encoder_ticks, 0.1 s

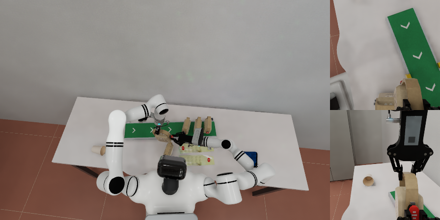R joints 15 79 -119 -105 110 38 -65, 316 -23 276, 29 86 -41, 95 -32 0, 17. L joints -104 -76 156 68 -110 -83 -136, 347 68 303, 3 8 -100, 95 -32 0, 22. Camera -120 2 1398, 49 2 -87, 1 -100 -2
2221,2951,697,853,3302,2484,1305,17,860,1178,3826,2821,792,1099,501,22

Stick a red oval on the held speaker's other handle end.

2226,2956,691,856,3295,2477,1312,10,860,1178,3826,2821,792,1099,501,0
